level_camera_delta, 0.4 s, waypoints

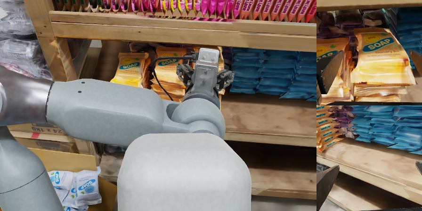R 465 685 452, -42 26 87, 90 2 43, 101. L 122 542 590, 18 34 92, 98 0 -19, 87. Camera 800, 0 77 64, 100 0 0

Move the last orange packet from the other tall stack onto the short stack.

L509501500500500500501
